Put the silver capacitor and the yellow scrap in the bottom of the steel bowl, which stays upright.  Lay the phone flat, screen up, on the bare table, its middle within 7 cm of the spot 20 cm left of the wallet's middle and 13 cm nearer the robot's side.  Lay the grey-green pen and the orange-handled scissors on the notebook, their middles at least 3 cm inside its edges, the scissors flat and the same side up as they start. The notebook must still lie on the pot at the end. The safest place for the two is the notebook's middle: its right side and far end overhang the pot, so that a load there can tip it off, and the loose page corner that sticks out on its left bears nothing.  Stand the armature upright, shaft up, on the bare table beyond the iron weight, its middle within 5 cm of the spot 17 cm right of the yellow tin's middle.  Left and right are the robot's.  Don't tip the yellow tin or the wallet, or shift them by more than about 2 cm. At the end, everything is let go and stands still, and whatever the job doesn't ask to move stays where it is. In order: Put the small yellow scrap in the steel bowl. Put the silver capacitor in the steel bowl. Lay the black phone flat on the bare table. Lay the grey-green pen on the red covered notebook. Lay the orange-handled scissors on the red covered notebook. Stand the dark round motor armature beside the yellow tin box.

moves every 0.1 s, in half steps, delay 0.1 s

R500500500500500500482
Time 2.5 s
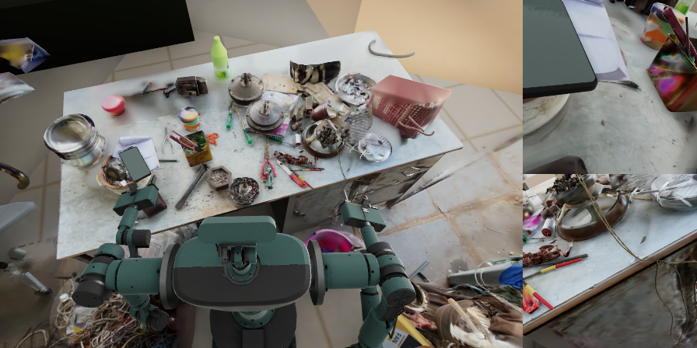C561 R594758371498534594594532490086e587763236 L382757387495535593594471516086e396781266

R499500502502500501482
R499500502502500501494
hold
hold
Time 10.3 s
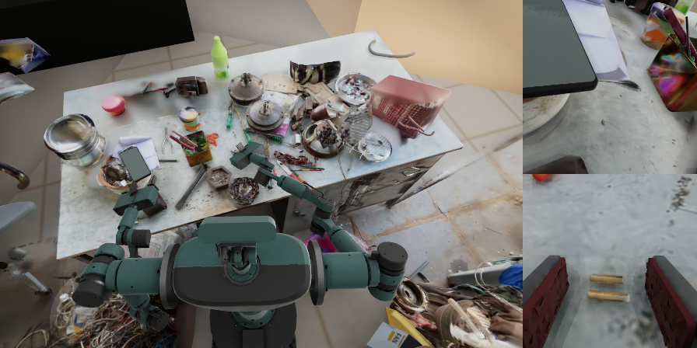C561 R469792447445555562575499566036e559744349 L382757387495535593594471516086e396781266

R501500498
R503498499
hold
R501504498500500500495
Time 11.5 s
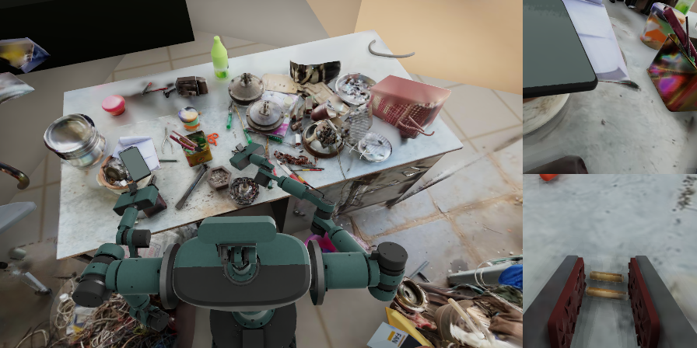C561 R468792446444555562574500567018e560745349 L382757387495535593594471516086e396781266

R502502501501500498494
R503502499500502500495
R501502498500500500495
R500476500500500500507
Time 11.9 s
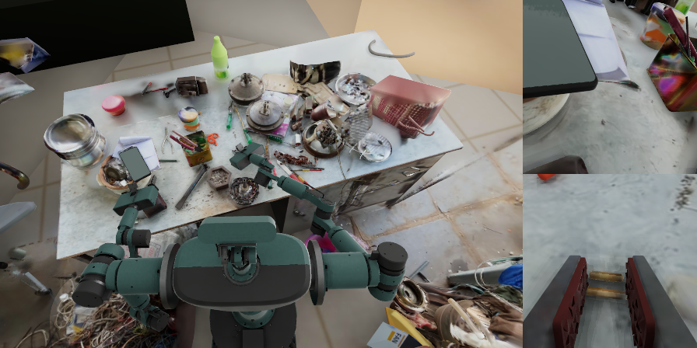C561 R469792446445555562574500567017e560744350 L382757387495535593594471516086e396781266

R499452502
R513432506499506502500
R525420509496512502500e536482526
R547412516492520505500e537482524
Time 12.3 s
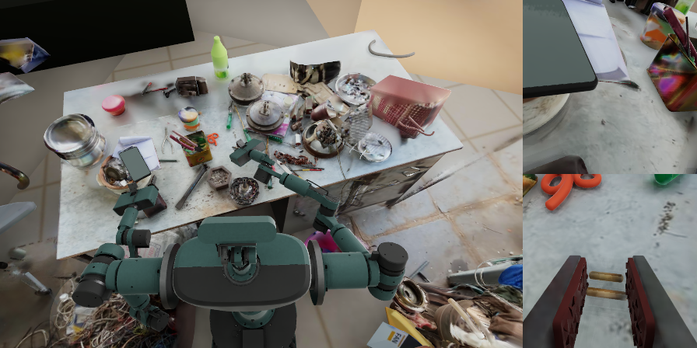C561 R471782446447556563577501564017e564743352 L382757387495535593594471516086e396781266

R562412519490528508500
R569414519489532510500
R569410519489532510500
R566414519489530510500
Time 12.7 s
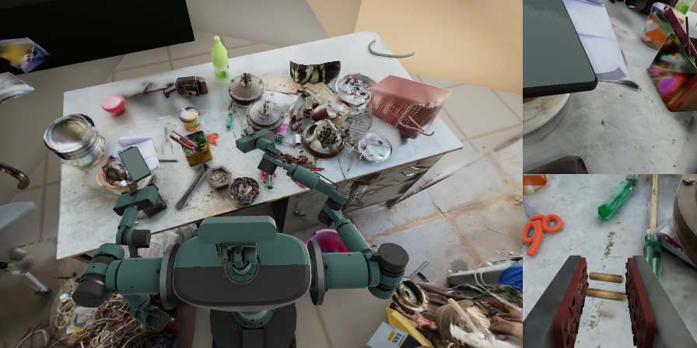C561 R483763450457559569588511546017e570739357 L382757387495535593594471516086e396781266

R565412518489530510500e493480510
R549434513493524507500e482490502
R531454508494516506500
R516478505496508502500
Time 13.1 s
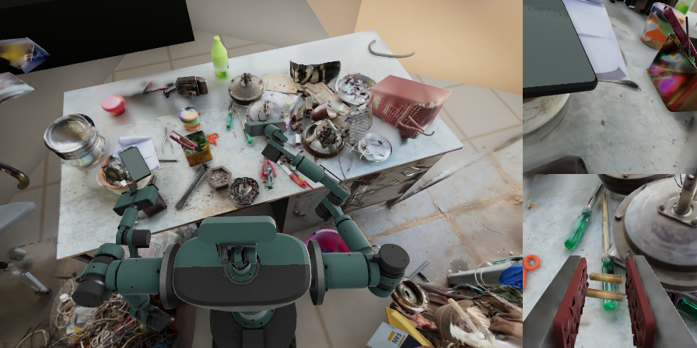C561 R496747454468561572595519527017e571735359 L382757387495535593594471516086e396781266

R503490502
hold
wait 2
R509500504e507502500
R533496512502504501500e526502505
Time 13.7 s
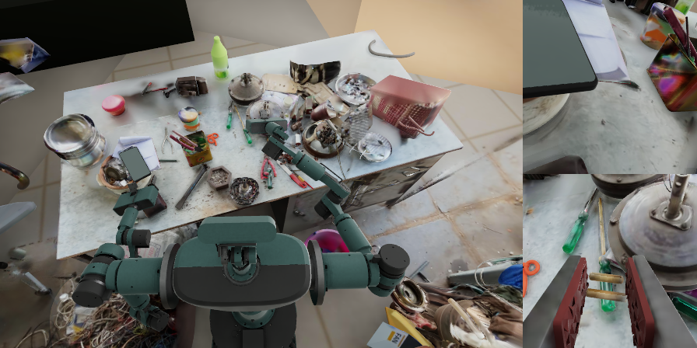C561 R497745455469561573595519524017e571734360 L382757387495535593594471516086e396781266

R567492522503506502500e551504507
R602488531503508502500e576504509
R628486534503512502500e595502507
R651482532505514503500e614500501
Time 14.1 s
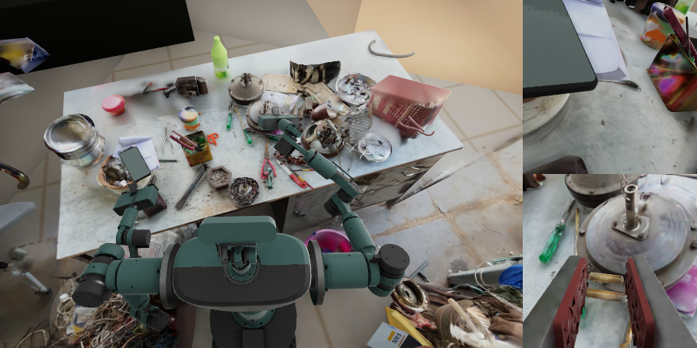C561 R513743459472560575596521520017e583734361 L382757387495535593594471516086e396781266

R667480523505514503500e626498489
R680476510506514502500e637492480
R684474496506514502500e642488466
R687476481504516501500e642482452
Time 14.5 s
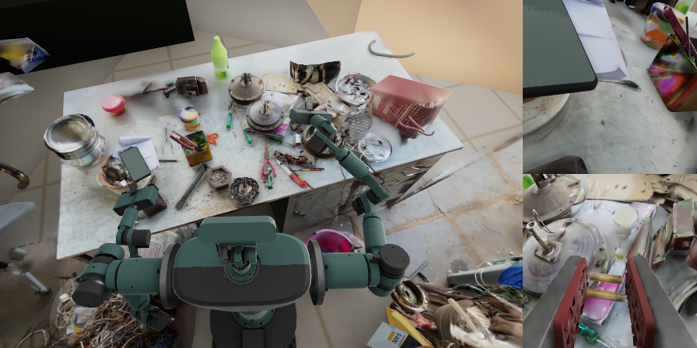C561 R549738463478556580597522511017e609733358 L382757387495535593594471516086e396781266

R678478466504516498500e632478441
R665478452503512495500e624474431
R649480444502512497500e611472422
R633484439499512497500e596470419
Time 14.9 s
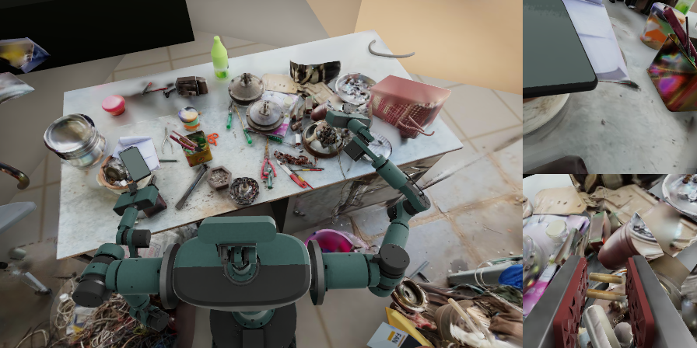C561 R585733454487554583598521502017e637728345 L382757387495535593594471516086e396781266

R615488437501510496500e583470420
R593490441501508496500e564474427
R574492446498506496500e550476437
R552496460498506499500e532482454
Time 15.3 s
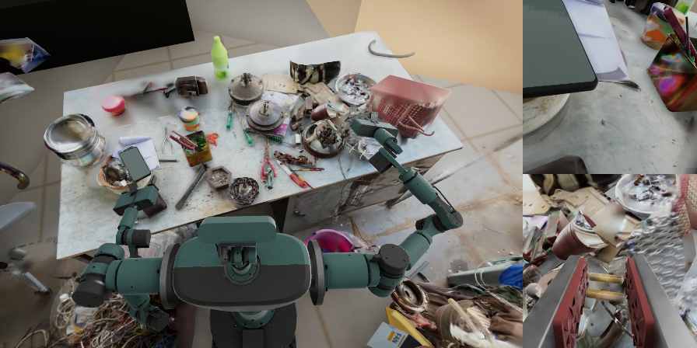C561 R607730441494554584598518496017e653722330 L382757387495535593594471516086e396781266

R529498478e518490473
R511498490e507496490
hold
hold
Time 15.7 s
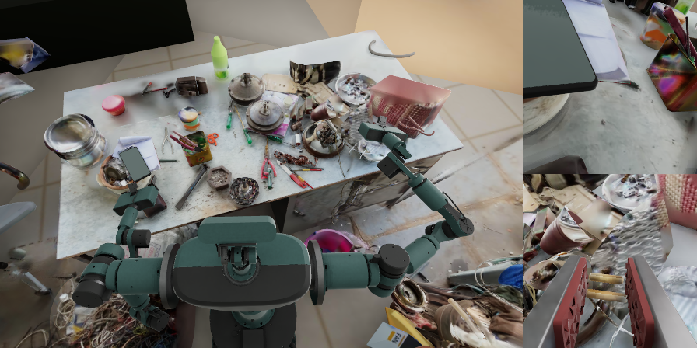C561 R612730437496555584598518494017e657720324 L382757387495535593594471516086e396781266

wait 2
R502512504497500498500e498500503
R508542513489498498500e496500507
R518582519478496500500e493500510
R528612523470494502500e493498514
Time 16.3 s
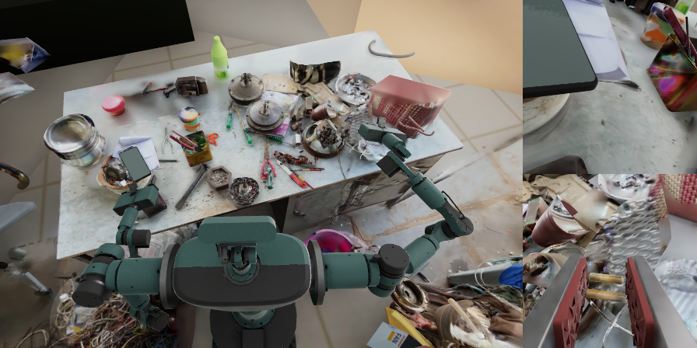C561 R614737439495560580598516494017e657720325 L382757387495535593594471516086e396781266

R536630521469494504500e491498518
R546636518471496505500e488500518
R557634516472500506500e486500522
R565622514477502506500e485500523
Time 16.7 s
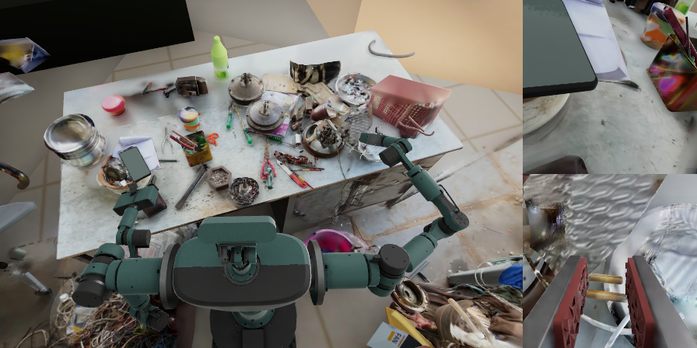C561 R623765443491576564598517494017e655720328 L382757387495535593594471516086e396781266

R572604511481504507500e486500522
R571586508487508506500e487500520
R567564508493508503500e490500515
R554542505497506501500e493500510
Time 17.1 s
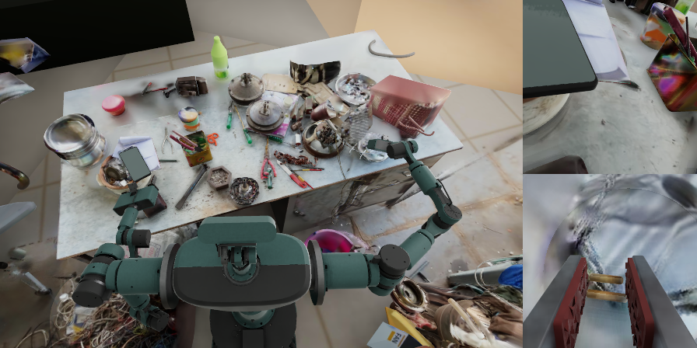C561 R638786445490583555597520488017e652720333 L382757387495535593594471516086e396781266

R534522503e497500505
R511506502e499500502
hold
hold
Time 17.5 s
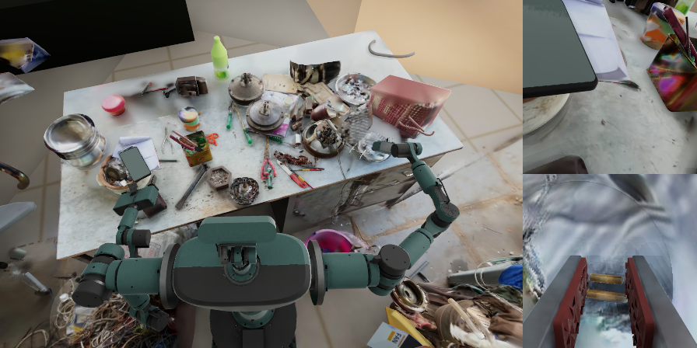C561 R644790445491583554597520486017e651720334 L382757387495535593594471516086e396781266

hold
hold
R500500500500500500514
R500500500500500500512
hold
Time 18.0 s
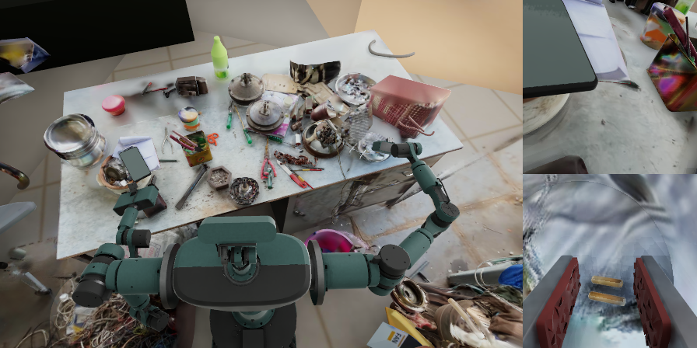C561 R644790445491583554597520486027e651720334 L382757387495535593594471516086e396781266

hold
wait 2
R498478499
R498456499
R495436497503500499500
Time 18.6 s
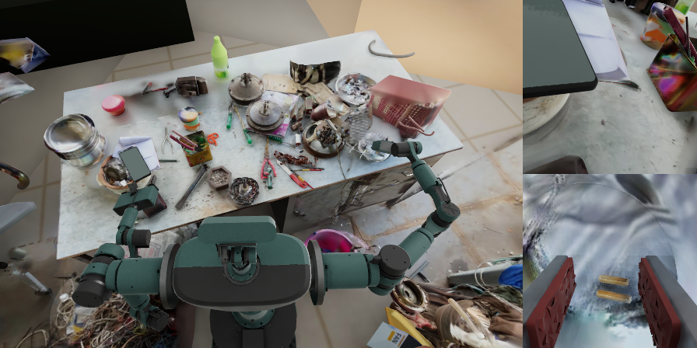C561 R644787445490584554597520486029e651719334 L382757387495535593594471516086e396781266

R490428493e511500483
R460430488509502494516e515508474
R433436482515504491516
R420440479517500489505
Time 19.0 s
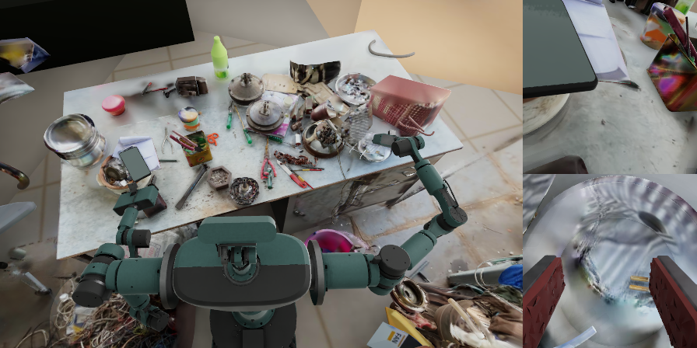C561 R637772444494581559597518485042e654718330 L382757387495535593594471516086e396781266

R419438478517500489500
R420440479519502489500e494530494
R418440480519500489500e485540505
R414444477517500489500
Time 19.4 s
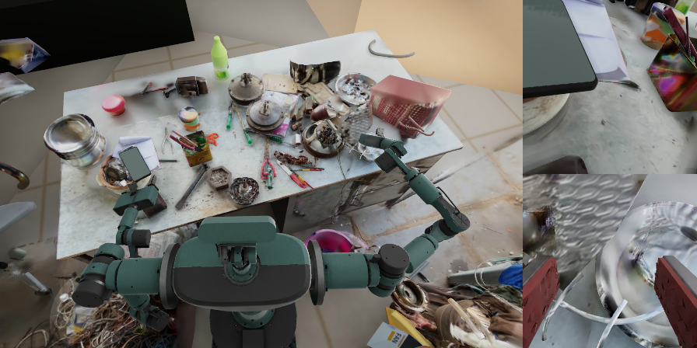C561 R620759439501572569598512486045e655721327 L382757387495535593594471516086e396781266

R415440480518502490500
R413438479518502490500
R413438479518500490500e453538543
R418440480518500490500e441546550
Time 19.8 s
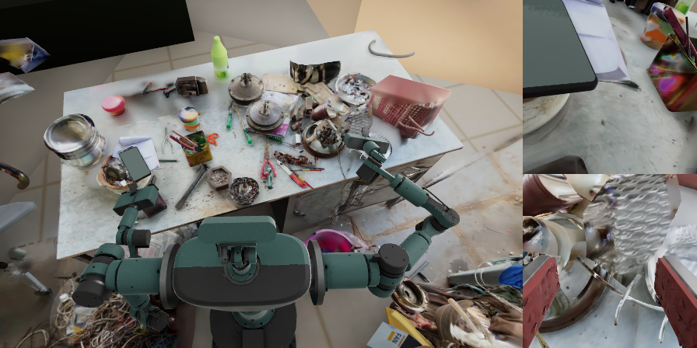C561 R602746435507562578599507485044e650724333 L382757387495535593594471516086e396781266

R414444477515502491500
R436456484513502492500
R450464489510500495500e450526532
R477484495e467528514
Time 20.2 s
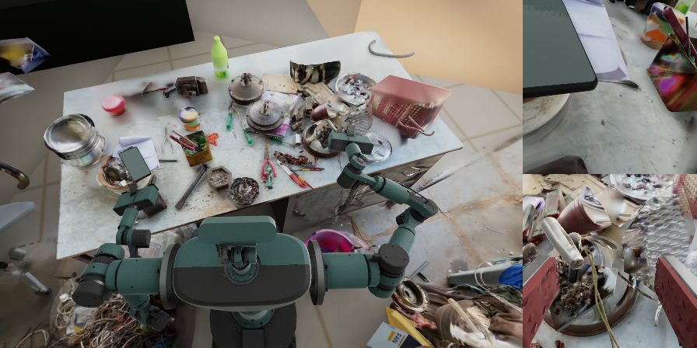C561 R587734431511552585599502485044e639730342 L382757387495535593594471516086e396781266

R494498498
hold
hold
hold
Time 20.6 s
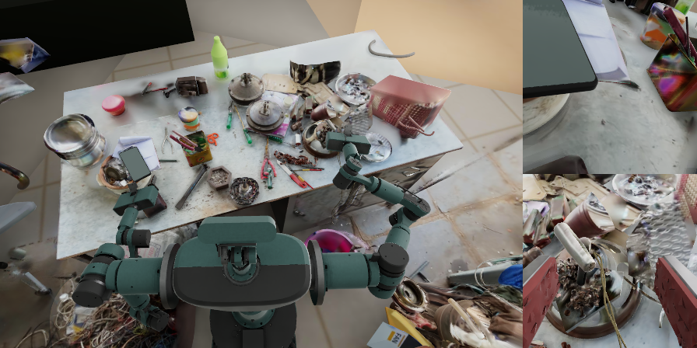C561 R585733430511551585599502485044e635733345 L382757387495535593594471516086e396781266

R493502510498502499500e486502510
R470508531496504495500e451508535
R441514550491504492500e411510556
R414516551488504490500e379508564
R408516542486506488500e370502556
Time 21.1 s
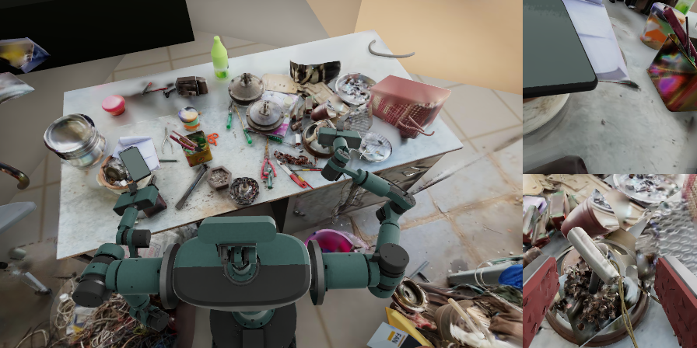C561 R577736438517555582598496482044e623734352 L382757387495535593594471516086e396781266

R409512526489504488500e382496542
R440506511491502492500e425496523
R472502503e468498508
R494500501
